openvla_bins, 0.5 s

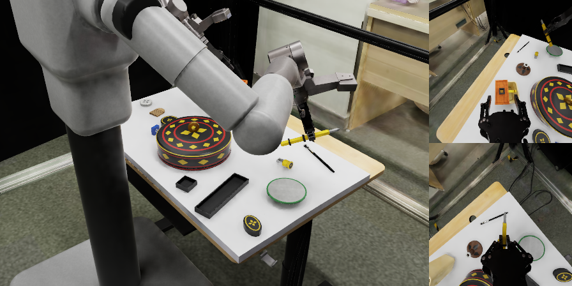R 262 -22 1219, 35 66 66, 1 70 -71, 10. L 41 -238 1503, 67 72 17, -35 50 -79, 65. Camera 783, 0 -83 -55

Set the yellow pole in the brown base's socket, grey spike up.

101 84 147 148 134 57 0 128 128 128 128 128 128 233
